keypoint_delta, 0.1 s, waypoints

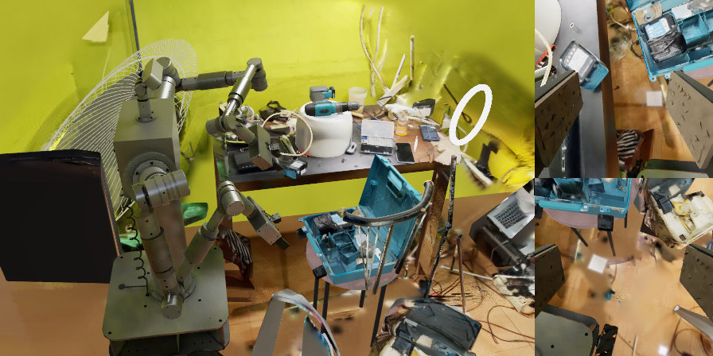R 39 1059 1203, 53 82 23, 40 0 -92, 75. L 41 1000 1574, 57 75 34, 7 37 -93, 55. Camera 1376, 0 56 83, 100 0 0

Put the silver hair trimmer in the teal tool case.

R500499503503499495499499503 L551529561494491562434492544
